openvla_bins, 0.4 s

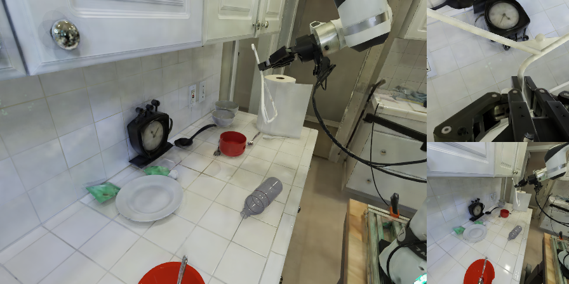R 161 -245 744, -89 29 36, -36 6 -93, 6. Camera 553, 6 -86 -50

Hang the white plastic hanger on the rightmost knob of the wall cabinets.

156 60 153 176 128 178 1
